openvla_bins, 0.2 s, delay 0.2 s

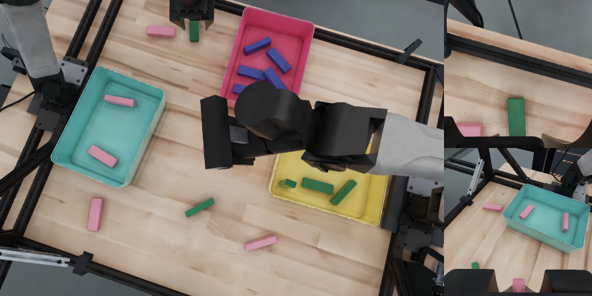R -17 5 530, -80 15 58, -8 -99 14, 12. L -70 -315 738, 3 -11 99, 100 3 -2, 56. Camera 710, 0 -17 -99

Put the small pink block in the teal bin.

108 115 130 128 128 138 0 130 127 131 129 130 128 190
